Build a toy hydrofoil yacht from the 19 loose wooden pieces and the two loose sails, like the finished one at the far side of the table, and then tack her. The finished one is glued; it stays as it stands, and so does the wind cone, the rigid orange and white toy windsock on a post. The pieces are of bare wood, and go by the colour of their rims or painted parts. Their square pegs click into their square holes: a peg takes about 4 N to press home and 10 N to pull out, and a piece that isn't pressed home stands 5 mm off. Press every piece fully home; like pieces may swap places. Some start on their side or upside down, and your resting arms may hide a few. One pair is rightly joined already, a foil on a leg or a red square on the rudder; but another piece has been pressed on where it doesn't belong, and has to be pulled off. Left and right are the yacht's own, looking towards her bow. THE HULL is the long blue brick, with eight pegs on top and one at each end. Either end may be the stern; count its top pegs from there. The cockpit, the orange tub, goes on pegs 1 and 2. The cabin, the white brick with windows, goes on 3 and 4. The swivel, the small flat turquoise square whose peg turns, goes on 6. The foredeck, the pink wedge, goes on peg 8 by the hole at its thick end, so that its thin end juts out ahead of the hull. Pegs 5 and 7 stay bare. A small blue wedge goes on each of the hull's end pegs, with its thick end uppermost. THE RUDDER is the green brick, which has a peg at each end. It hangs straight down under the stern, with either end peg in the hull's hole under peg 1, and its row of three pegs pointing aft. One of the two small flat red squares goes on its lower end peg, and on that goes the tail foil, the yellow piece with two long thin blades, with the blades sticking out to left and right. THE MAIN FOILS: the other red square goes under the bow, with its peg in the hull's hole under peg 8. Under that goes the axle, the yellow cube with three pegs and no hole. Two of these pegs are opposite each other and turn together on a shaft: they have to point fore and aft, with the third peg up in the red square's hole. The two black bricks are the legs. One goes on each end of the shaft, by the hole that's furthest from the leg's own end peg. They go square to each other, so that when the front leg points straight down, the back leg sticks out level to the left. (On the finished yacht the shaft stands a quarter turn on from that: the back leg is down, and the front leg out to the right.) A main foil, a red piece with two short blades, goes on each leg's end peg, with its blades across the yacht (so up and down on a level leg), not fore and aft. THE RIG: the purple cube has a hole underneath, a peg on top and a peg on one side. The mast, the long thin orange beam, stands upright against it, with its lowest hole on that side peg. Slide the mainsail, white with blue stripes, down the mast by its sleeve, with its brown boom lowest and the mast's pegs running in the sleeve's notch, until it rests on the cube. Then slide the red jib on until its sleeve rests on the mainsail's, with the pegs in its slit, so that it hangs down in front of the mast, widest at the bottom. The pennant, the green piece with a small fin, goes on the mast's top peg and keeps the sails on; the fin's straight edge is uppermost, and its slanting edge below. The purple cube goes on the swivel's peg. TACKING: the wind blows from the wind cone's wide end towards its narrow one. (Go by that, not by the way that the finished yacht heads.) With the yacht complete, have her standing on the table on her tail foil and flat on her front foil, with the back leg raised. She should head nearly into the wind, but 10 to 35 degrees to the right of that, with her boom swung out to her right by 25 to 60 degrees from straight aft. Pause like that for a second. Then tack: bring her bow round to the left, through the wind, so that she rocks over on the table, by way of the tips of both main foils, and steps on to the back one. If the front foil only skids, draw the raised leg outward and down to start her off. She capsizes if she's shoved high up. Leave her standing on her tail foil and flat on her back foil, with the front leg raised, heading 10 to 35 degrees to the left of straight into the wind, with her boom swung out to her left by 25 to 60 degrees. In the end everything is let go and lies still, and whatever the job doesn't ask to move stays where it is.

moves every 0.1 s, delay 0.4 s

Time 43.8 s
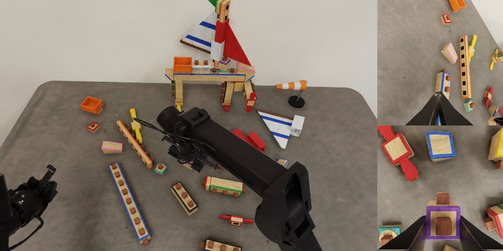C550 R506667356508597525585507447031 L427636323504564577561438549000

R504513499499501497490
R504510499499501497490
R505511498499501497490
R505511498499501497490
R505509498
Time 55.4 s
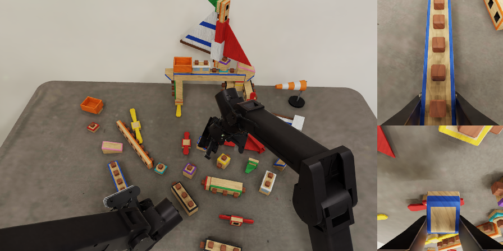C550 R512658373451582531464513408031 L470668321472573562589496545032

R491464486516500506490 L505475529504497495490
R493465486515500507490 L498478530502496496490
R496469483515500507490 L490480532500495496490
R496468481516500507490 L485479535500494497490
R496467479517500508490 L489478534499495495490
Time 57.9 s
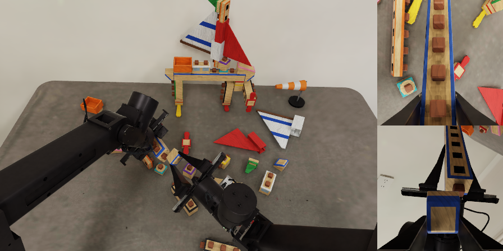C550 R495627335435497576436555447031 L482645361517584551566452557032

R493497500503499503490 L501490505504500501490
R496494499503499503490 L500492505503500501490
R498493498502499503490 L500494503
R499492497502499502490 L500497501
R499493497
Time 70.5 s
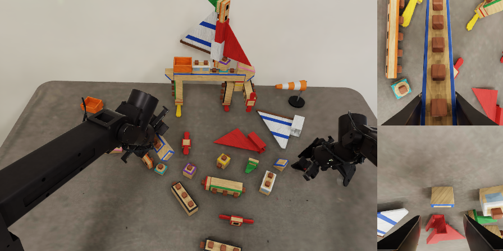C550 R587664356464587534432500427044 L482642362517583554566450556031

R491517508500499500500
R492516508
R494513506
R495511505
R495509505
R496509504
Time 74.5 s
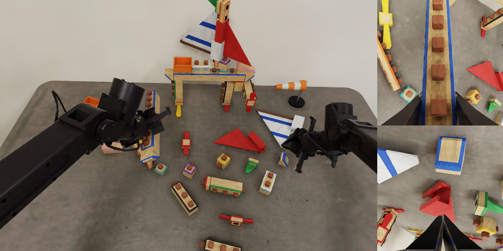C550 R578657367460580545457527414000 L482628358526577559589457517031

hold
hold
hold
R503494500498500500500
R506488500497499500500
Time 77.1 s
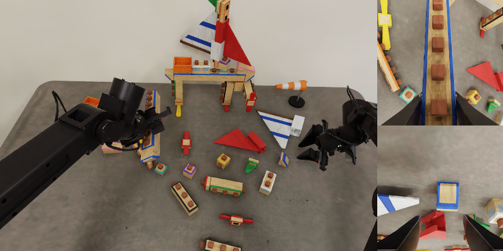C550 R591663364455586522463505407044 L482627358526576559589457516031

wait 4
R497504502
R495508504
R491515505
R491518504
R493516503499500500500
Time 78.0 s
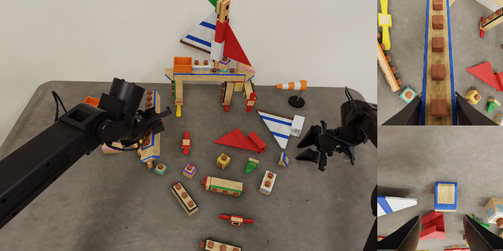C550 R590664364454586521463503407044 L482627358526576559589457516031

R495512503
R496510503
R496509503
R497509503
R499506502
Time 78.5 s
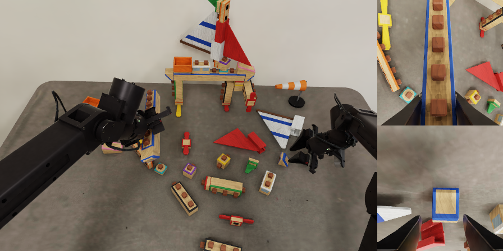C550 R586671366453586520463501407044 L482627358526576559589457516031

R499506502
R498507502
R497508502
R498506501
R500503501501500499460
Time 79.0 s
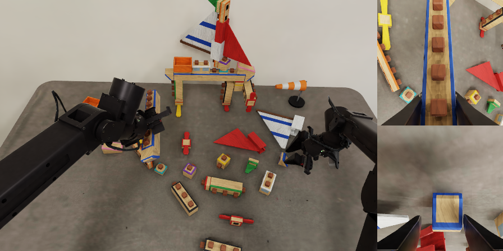C550 R585673367453586520463502407044 L482627358526576559589457516031

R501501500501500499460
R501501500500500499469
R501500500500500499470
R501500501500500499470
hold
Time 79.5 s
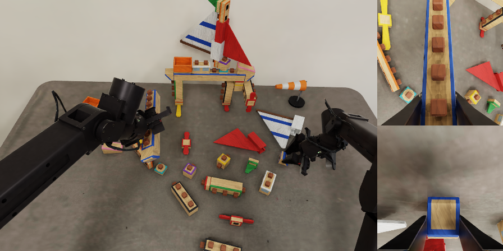C550 R584675367453586520463502407031 L482627358526576559589457516031

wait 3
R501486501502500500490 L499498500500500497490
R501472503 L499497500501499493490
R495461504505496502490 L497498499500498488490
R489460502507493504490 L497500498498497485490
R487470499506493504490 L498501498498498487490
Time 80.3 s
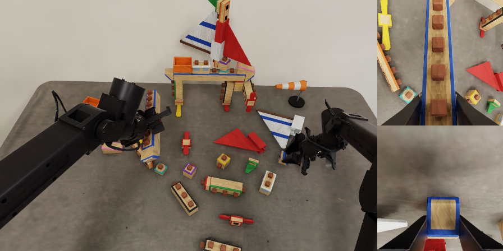C550 R584675367453586521463502407031 L482627358527576559589456516031

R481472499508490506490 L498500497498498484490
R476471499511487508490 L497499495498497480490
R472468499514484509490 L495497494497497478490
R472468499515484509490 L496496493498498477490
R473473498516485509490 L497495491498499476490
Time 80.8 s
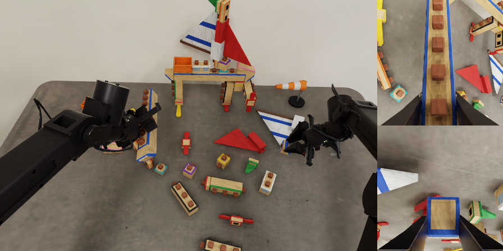C550 R580660369449583524470509405031 L480626358538570560578441520031

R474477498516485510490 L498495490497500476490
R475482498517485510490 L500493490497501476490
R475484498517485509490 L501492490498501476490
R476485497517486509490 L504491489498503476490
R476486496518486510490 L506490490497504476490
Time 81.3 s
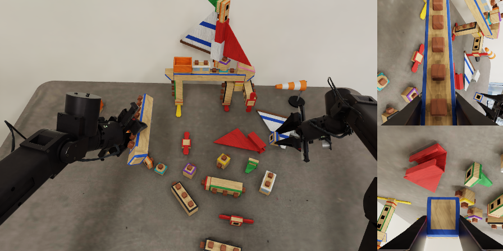C550 R567648368431568526491528404031 L476625354558555560550418527031

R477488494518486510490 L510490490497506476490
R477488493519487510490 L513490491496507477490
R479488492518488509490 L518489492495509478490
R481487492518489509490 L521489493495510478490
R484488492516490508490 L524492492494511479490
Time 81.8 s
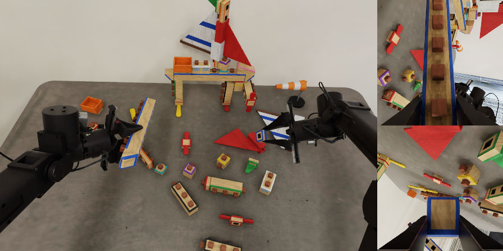C550 R556645366418552524505548413031 L477622350576534556520407530031

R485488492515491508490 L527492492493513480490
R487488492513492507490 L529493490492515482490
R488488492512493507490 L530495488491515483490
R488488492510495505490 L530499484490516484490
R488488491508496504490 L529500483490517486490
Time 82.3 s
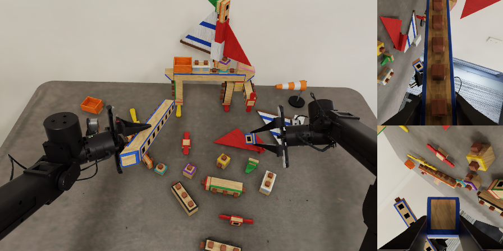C550 R549643362410539521510564424031 L485619349588514544497407537031

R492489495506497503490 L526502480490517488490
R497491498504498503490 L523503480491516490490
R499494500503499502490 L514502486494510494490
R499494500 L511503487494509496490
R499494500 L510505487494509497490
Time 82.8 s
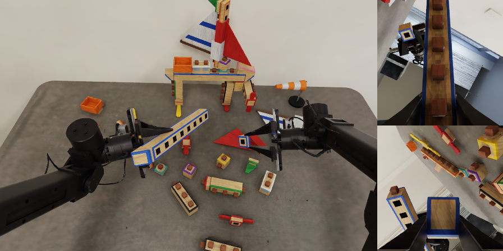C550 R544641359407533519512573432031 L499619343598498522486416552031

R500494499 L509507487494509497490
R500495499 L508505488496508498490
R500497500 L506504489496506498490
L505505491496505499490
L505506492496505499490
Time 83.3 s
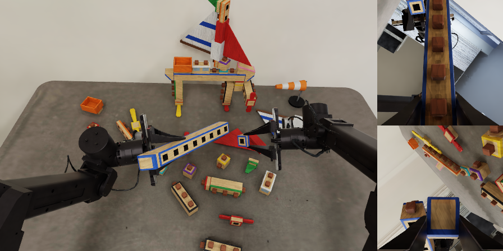C550 R544640359407531519511574433031 L505619338599491508488421561031

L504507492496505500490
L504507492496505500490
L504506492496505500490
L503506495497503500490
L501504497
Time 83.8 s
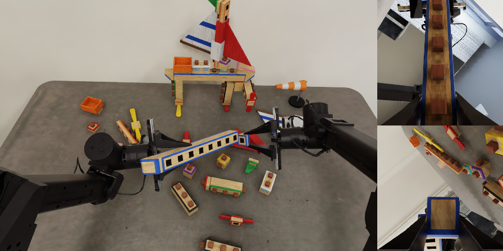C550 R544640359407530519511574434031 L508620334599488500491424564031

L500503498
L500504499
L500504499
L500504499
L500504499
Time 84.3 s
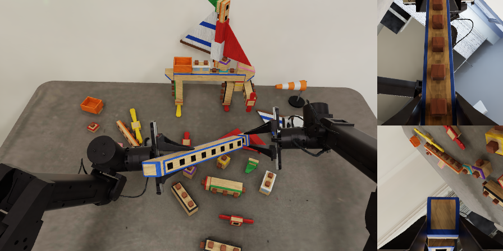C550 R544640359407530519511574434031 L509621332599487498492425565031

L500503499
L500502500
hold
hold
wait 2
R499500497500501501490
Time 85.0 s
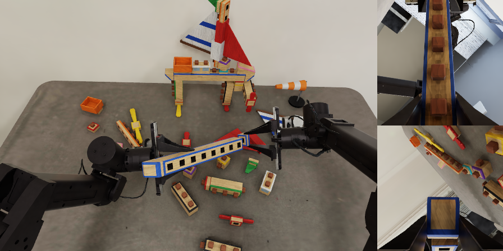C550 R544640359407530519511574434031 L509622332599488498493426566031

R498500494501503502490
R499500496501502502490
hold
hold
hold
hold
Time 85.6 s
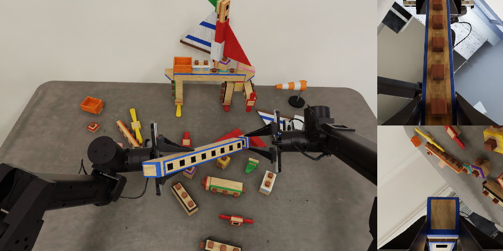C550 R544639357407529521508576435031 L509622332599488497493426567031

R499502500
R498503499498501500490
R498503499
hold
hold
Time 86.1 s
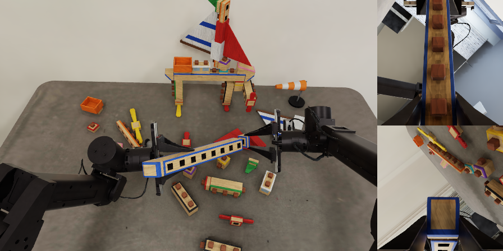C550 R544639358406528521508576435031 L509622332599488497493426567031

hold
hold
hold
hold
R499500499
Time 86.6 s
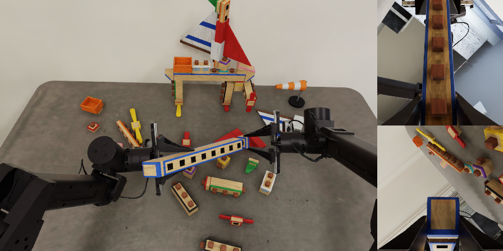C550 R543640357406528521507575434031 L509622332599488497493426567031

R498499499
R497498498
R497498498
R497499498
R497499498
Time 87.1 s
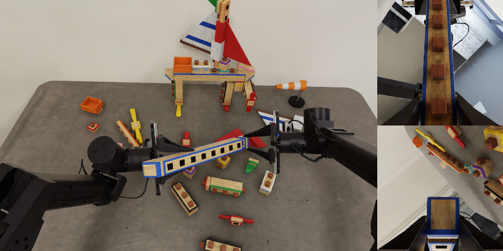C550 R543640357407529522508575434031 L509622332599488498493426567031

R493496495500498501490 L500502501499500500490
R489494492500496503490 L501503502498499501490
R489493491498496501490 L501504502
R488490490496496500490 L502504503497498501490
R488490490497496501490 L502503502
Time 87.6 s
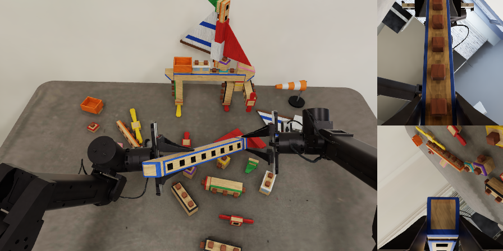C550 R541639356407529522508575434031 L509622332599488497493426567031

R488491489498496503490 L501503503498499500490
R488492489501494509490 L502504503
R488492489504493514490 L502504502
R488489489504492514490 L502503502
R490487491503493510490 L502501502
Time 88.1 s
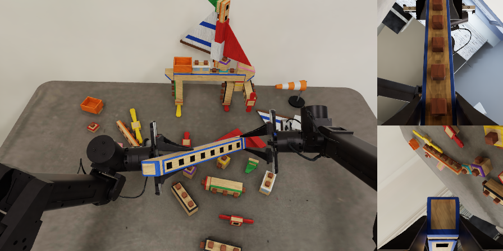C550 R541639356409533523510574433031 L508622333599488498493426567031

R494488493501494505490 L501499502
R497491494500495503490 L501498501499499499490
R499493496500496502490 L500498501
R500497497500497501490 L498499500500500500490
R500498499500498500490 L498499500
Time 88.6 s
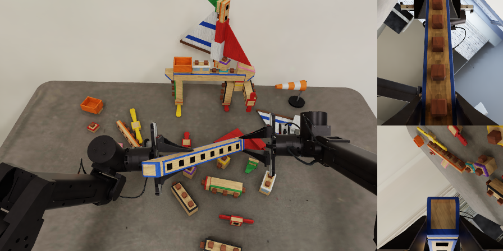C550 R540640356407528523506575434031 L508622333599489497493426567031

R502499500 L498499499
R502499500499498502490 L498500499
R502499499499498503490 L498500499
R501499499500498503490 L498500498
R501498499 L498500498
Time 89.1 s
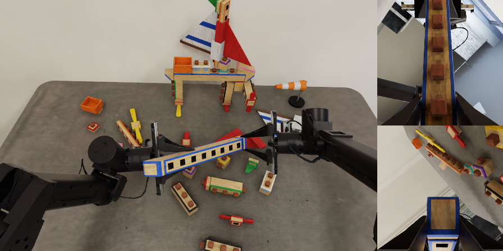C550 R541640357408531523509575434031 L509622333599488498492426567031

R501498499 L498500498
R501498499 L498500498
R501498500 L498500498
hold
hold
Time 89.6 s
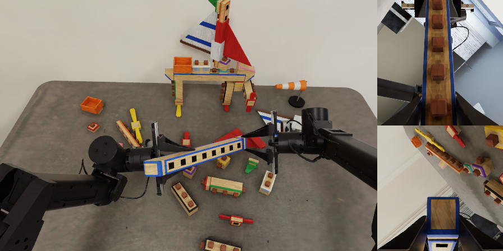C550 R542640357407530522509574434031 L509622333599488498493427568031

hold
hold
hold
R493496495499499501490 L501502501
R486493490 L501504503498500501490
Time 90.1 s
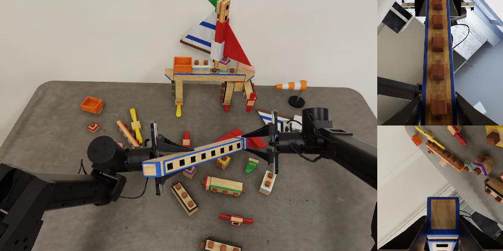C550 R542639356406528521508575434031 L509622332599488497493426567031

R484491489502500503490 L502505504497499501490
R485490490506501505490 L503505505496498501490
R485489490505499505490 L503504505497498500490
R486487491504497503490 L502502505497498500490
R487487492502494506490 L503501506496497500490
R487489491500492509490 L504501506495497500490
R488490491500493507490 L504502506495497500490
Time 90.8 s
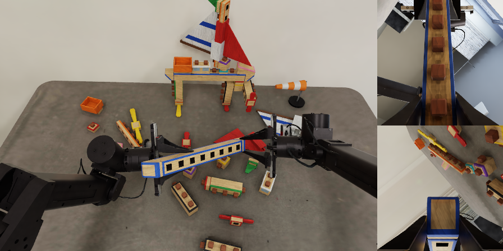C550 R540640355408528527503576435031 L508623332599489496495425566031

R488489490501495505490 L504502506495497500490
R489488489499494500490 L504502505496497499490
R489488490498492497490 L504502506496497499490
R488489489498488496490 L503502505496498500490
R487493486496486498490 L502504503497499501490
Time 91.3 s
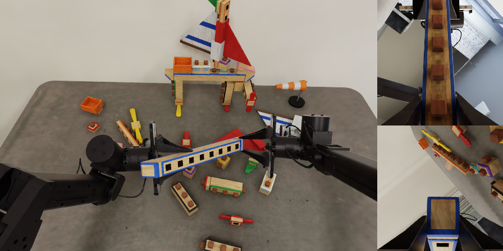C550 R540640355408526528501576435031 L508622332599490496495425566031

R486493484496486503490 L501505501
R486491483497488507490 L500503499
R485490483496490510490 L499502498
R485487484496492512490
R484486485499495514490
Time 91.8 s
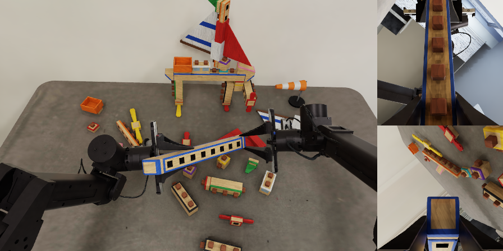C550 R541640357410538521514572432031 L509622334599489500492428569031

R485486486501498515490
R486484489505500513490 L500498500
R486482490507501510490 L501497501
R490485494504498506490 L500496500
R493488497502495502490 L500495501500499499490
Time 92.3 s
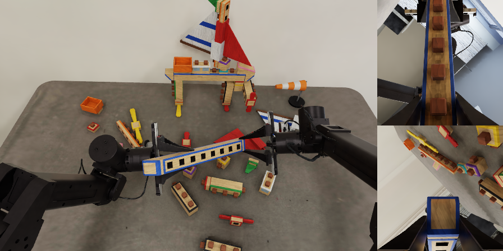C550 R540641355408531523507573432031 L508624333599490498494428569031

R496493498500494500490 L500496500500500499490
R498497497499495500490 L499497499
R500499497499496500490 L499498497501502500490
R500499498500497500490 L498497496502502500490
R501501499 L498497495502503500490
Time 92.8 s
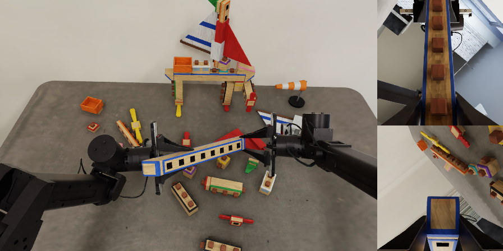C550 R540639356408529526505575434031 L509622333599489499492427567031

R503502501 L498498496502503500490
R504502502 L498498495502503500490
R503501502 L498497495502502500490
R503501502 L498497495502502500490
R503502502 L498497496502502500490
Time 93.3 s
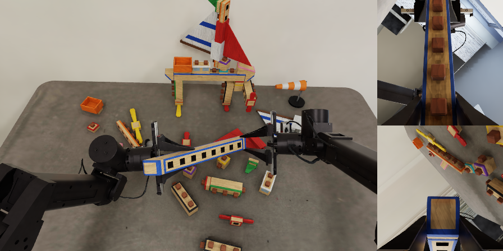C550 R541639356407529523507574433031 L509622333599489499492427568031

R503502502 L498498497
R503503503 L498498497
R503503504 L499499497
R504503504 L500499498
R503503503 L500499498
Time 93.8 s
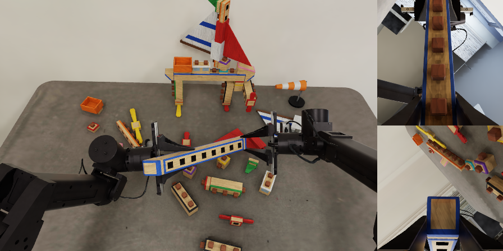C550 R541639356406528521507574433031 L509622333599489499493427568031

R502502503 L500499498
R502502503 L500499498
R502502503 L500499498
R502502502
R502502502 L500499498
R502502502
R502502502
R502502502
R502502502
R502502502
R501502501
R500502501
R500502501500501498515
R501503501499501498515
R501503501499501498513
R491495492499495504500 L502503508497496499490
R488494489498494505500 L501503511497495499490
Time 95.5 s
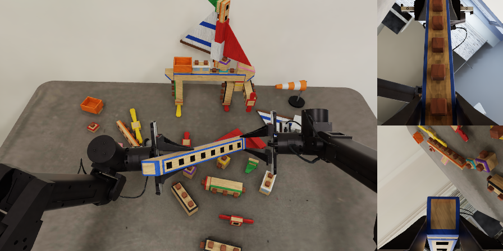C550 R540638355406527521507575434032 L508622333599488498493426567031

R490495490498495504500 L501501509498496499490
R491494491499495504500 L501500508498496499490
R501491489499495504500 L501500508498496499490
R511488487500496504500 L500500508499496499490
R517488484500499498500 L506498516496492500490
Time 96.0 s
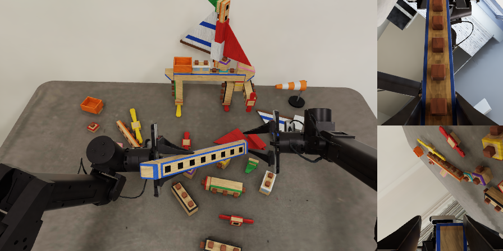C550 R543641358410533527507575434044 L508622330599489493496425566031

R518489484502503492500 L510495524494489501490
R517492484502505486500 L517492531494485503490
R516496482501506484500 L521493538493481504490
R524507486501509478500 L522495528494483508490
R529509488502510475500 L523497517494488511490
